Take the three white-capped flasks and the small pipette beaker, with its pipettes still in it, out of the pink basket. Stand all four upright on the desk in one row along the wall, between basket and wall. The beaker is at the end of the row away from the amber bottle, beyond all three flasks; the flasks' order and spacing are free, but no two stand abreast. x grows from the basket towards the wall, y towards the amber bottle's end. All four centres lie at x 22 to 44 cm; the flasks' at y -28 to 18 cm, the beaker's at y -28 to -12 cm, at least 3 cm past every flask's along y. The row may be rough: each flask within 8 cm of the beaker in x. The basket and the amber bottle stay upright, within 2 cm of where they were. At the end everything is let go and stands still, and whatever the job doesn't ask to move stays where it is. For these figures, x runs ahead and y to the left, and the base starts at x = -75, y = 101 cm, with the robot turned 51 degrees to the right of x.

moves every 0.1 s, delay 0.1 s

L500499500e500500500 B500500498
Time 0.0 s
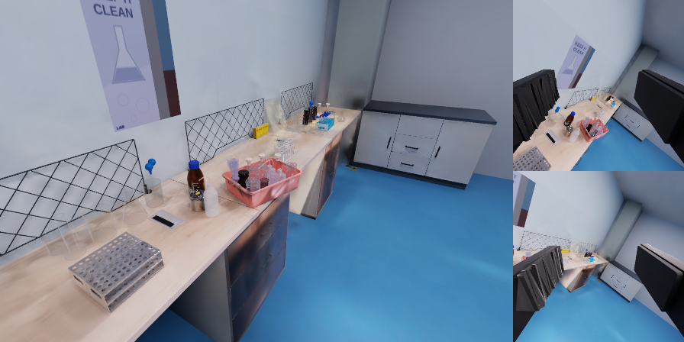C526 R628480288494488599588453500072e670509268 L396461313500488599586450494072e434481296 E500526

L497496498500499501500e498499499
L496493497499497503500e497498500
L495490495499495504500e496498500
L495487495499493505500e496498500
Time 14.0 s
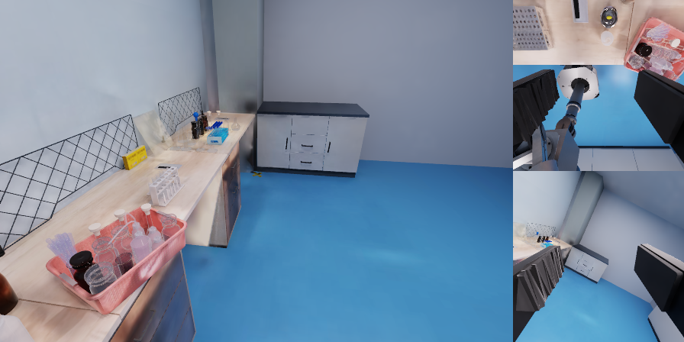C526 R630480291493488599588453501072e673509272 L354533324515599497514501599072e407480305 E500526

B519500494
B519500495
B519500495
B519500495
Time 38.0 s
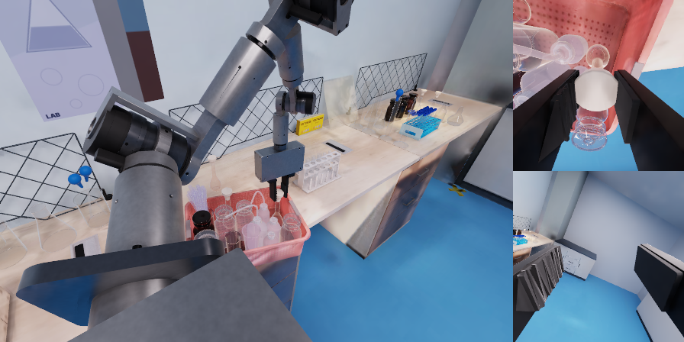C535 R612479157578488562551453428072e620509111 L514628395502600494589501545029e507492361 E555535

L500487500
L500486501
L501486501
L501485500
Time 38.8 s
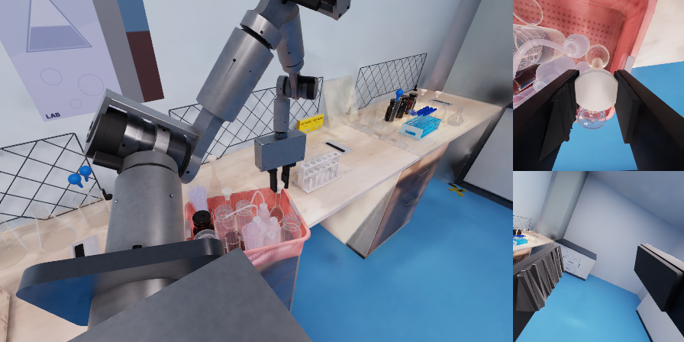C535 R612479157578488562551453428072e620509111 L514617395502600493589501546029e505486355 E555535

L501485500e503496486
L501485502
L501486501
L500486501
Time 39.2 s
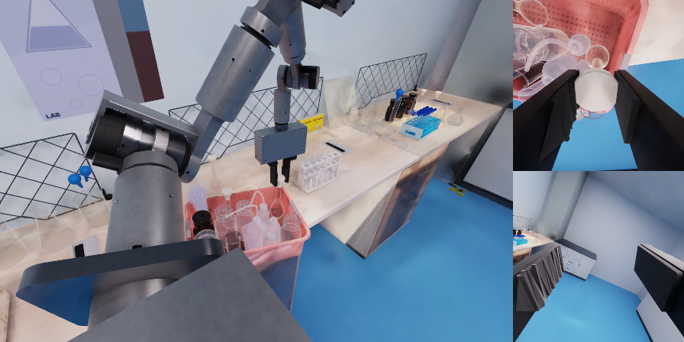C535 R612479157578488562551453428072e620509111 L514611395502600493589501546030e504484351 E555535

L500487500
L501486500
L501485501e502497489
L501486501e502498488
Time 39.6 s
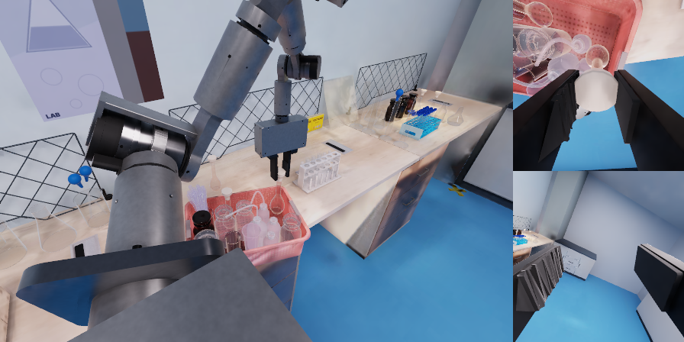C535 R612479157578488562551453428072e620509111 L514605394502600493589501545030e503482348 E555535

L500486501
L500486500
L501485501
L501487501
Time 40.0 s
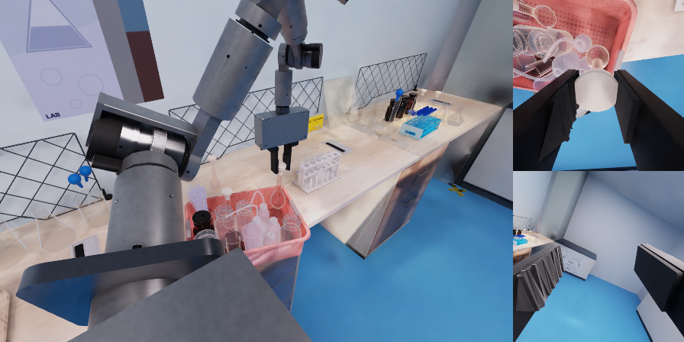C535 R612479157578488562551453428072e620509111 L514599394502600493589501546030e503481344 E555535

L501493501
L500498500
hold
hold
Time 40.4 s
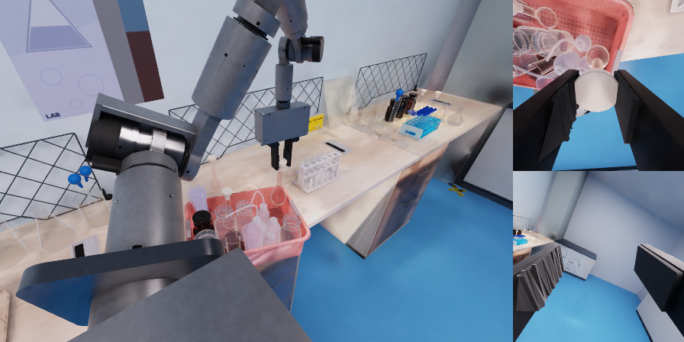C535 R612479157578488562551453428072e620509111 L515598395502600494589501546030e502480345 E555535

hold
L501500504e499500504
L503500512499501498500e498502514
L504501524498502497500e497506526
L502502536498502497500e495511537
L496503547498502496500e491515546
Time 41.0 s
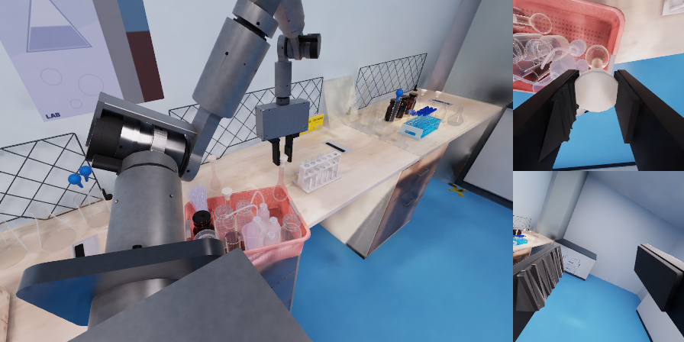C535 R612479157578488562551453428072e620509111 L516598407506599491591498542030e499484356 E555535

L486505556498501496500e487520552
L474507563e483525554
L462508567e478528554
L449509566e474531551
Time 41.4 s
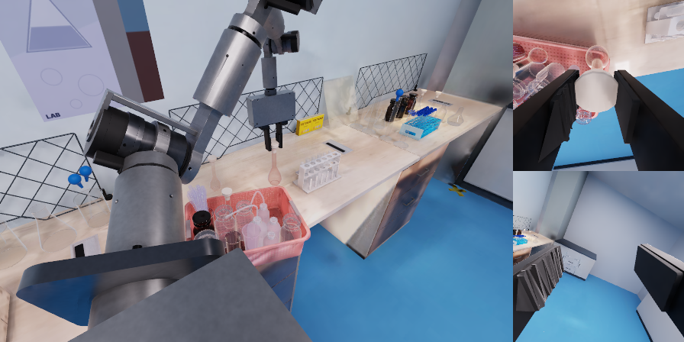C535 R612479157578488562551453428072e620509111 L507599430509599490591496541030e493492374 E555535

L438510561502498501500e471531545
L432509553502497503500e469529537
L432507543502497504500e470527531
L438506532502497504500e473523523
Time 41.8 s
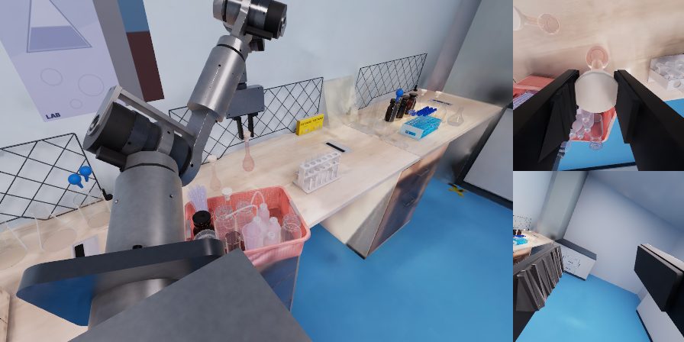C535 R612479157578488562551453428072e620509111 L477603455505600493590498544030e481504392 E555535

L452503521501498503500e479517516
L471501512e487511509
L488501505e495504503
L498500501
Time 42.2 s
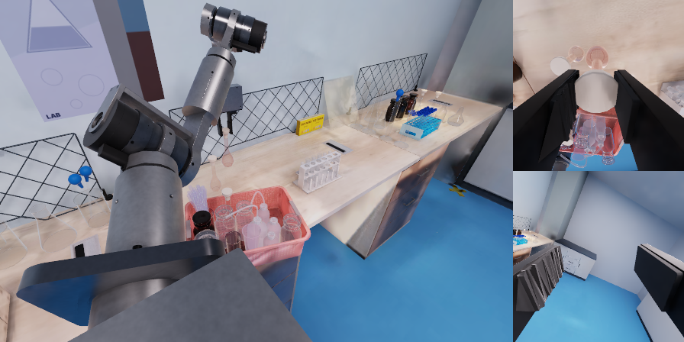C535 R612479157578488562551453428072e620509111 L466604459503600494589500545030e475509396 E555535

hold
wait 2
L500506500
L499512500
L499514499
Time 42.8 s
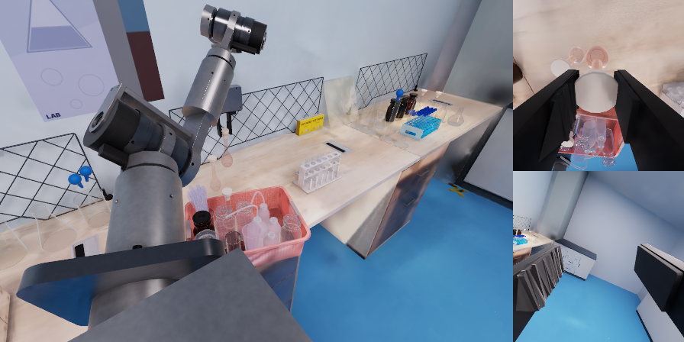C535 R612479157578488562551453428072e620509111 L467606459503600494589500545030e475510397 E555535

L500514499
L500514500
L500514500
L500514500
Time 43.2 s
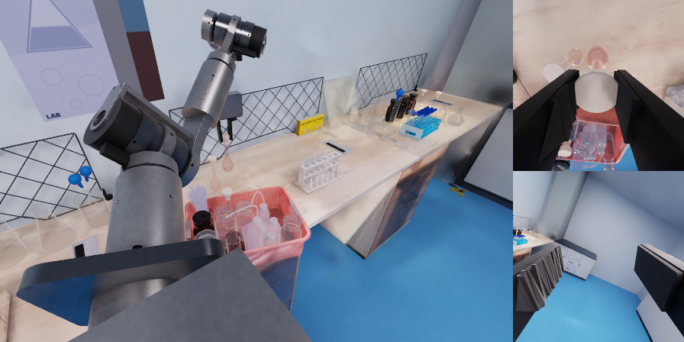C535 R612479157578488562551453428072e620509111 L467612459503600494589500545030e475512398 E555535

L500513499
L500513499
L500513499
L500514500
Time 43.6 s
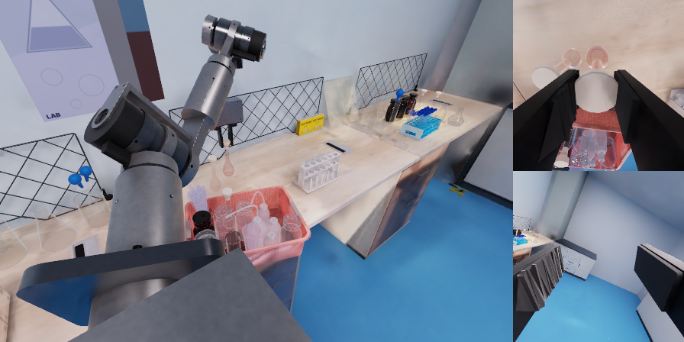C535 R612479157578488562551453428072e620509111 L467618459503600494589500545030e475515399 E555535

L499514500
L499514499
L500514499
L500514500
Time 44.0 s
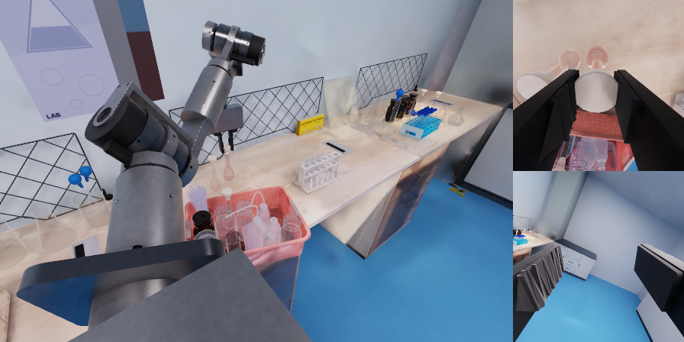C535 R612479157578488562551453428072e620509111 L467624459503600494589500545030e474517400 E555535

L500512500
L500509500
L500508500
L499505499500500501527
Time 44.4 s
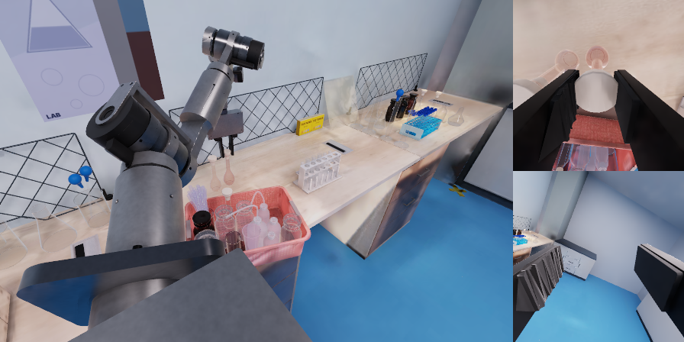C535 R612479157578488562551453428072e620509111 L467628459503600493589500545039e474519401 E555535

L499501499500500501527
L499500500500499500508
hold
hold
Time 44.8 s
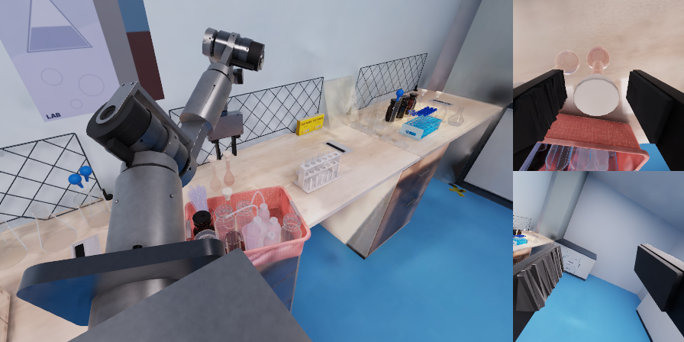C535 R612479157578488562551453428072e620509111 L466629459502600493589501545056e474520401 E555535

hold
L500493500
L501487500
L501485501
L501486501
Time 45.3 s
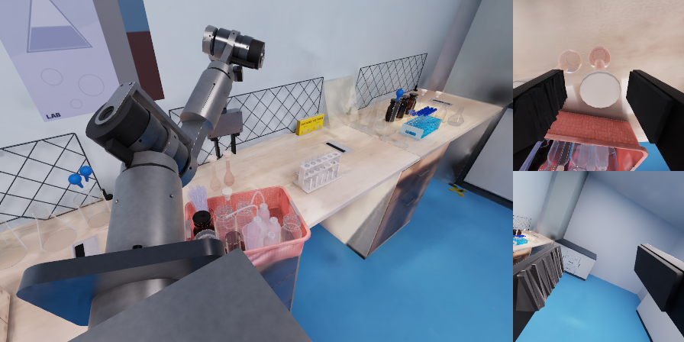C535 R612479157578488562551453428072e620509111 L466625459502600493589501546056e474518401 E555535

L500486501
L500485500
L500485500
L501485500
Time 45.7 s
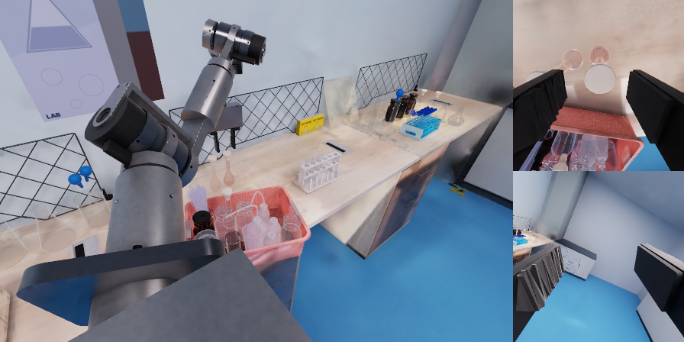C535 R612479157578488562551453428072e620509111 L466619459502600493589501546056e475515400 E555535

L501492501
L500498501
hold
hold
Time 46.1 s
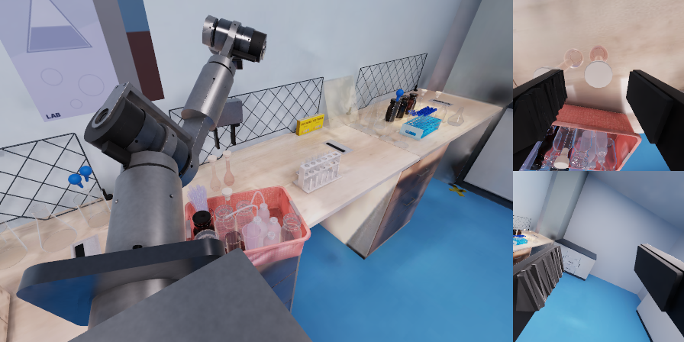C535 R612479157578488562551453428072e620509111 L466617459502600494589501545056e476514399 E555535

hold
L502500497e501498499
L506502488498502499500e506495496
L511504476496504498500e511492493
L513505466496503498500e516487489
L514504457495503499500e520483484
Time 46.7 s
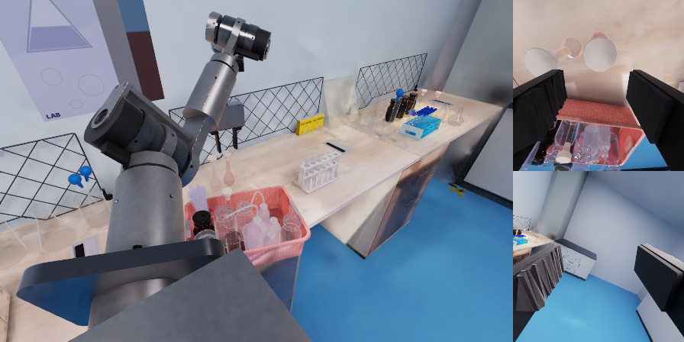C535 R612479157578488562551453428072e620509111 L470619449504599489591501542056e480511396 E555535

L513502450495503498500e522481481
L511501445495502498500e523480478
L507498443496500499500e522479475
L504495443497499499500e521479473
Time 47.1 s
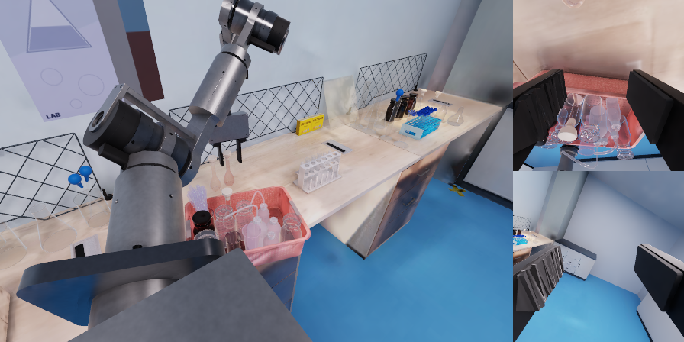C535 R612479157578488562551453428072e620509111 L474620426506598481592502539056e489503387 E555535

L501494445498498499500e519480472
L499493450500497499500e516482473
L498493456500496499500e513484475
L497493463500496500500e510487478
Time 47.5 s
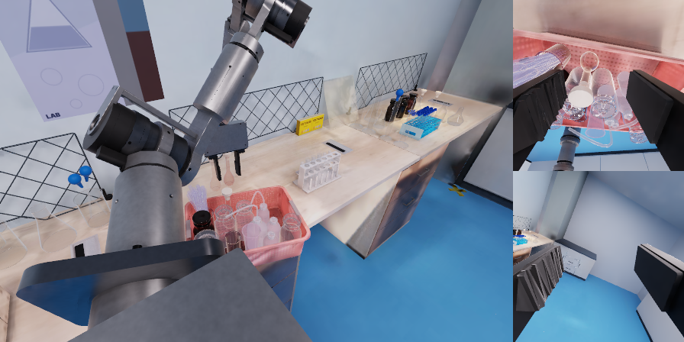C535 R612479157578488562551453428072e620509111 L474617405508598480590501543056e496496377 E555535

L497495473e507490483
L499497484501499500500e504494489
L500499494e502497495
hold
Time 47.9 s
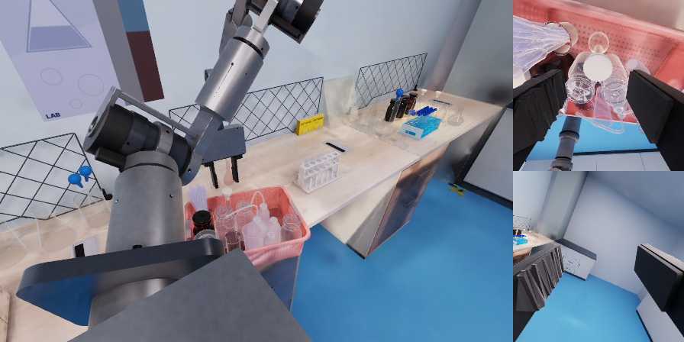C535 R612479157578488562551453428072e620509111 L473616397508598481589501545056e498493372 E555535

hold
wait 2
L500505501
L500511500
L501514499
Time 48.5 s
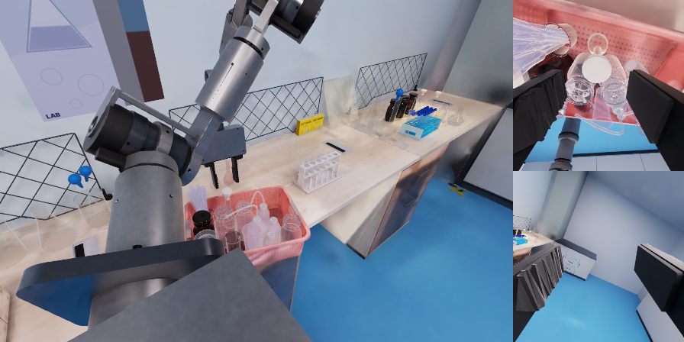C535 R612479157578488562551453428072e620509111 L473618398508598482589501545056e498493372 E555535

L501514499
L500514499
L500514500
L500514500e503512509
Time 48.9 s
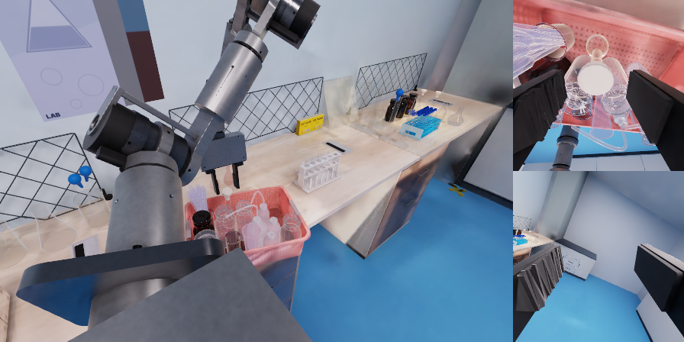C535 R612479157578488562551453428072e620509111 L473625397509598482589501545056e498497376 E555535

L500514499e504512508
L499509499
L500503499500500500495
L500500500500500500495
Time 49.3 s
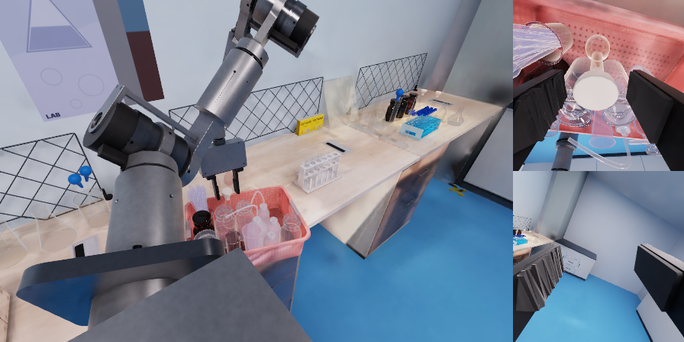C535 R612479157578488562551453428072e620509111 L473628397508598482589501545054e498499378 E555535

L500500500500500500493
L500500500500500500493
L500500500500500500493
L500500500500500500493
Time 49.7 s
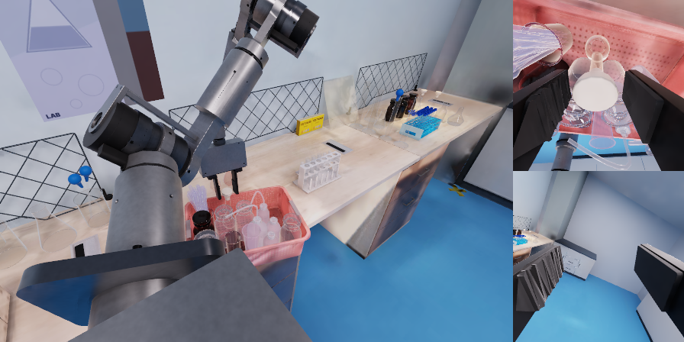C535 R612479157578488562551453428072e620509111 L473628397508598482589501545046e498499378 E555535

L500499500500500500493
L500499500500500500493
L500500500500500500493
L500500500500500500493
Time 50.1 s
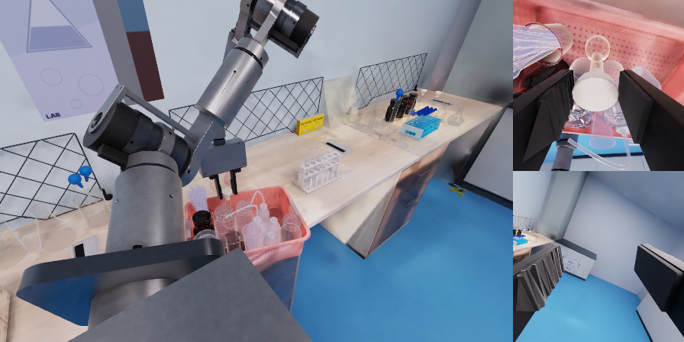C535 R612479157578488562551453428072e620509111 L473628397508598482589501545036e498499378 E555535

L500500500500500500493
L500500500500500500493
L500500500500500500493
L500500500500500500493
